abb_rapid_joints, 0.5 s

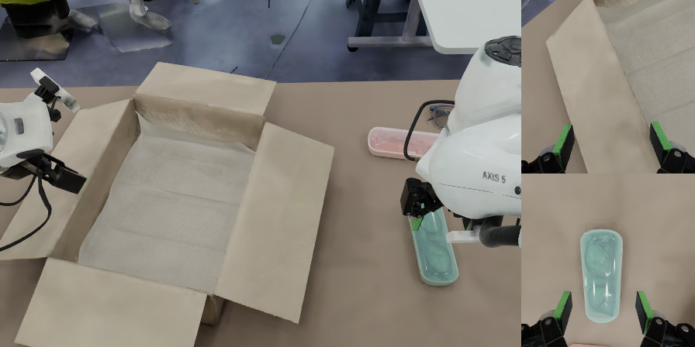R joints 38 -27 -33 -151 -19 128 -157, 391 -374 81, 0 0 -100, 2 100 0, 76. L joints -20 -19 -1 -156 -2 168 15, 475 222 123, 47 -18 -86, -54 -84 -11, 87. Camera -99 -88 826, 62 -1 -78, -1 -100 0
T_ROB_R: MoveAbsJ [37.8,-26.9,-32.5,-151.4,-18.8,127.6,-157.0], vmax, fine, tool0;
T_ROB_R: g_MoveTo 75.7;
T_ROB_L: MoveAbsJ [-20.0,-19.5,-1.4,-155.6,-1.7,168.1,15.4], vmax, fine, tool0;
T_ROB_L: g_MoveTo 86.6;

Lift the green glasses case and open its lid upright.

T_ROB_R: MoveAbsJ [38.0,-23.7,-34.2,-153.1,-18.9,132.5,-158.8], vmax, fine, tool0;
T_ROB_R: g_MoveTo 76.1;
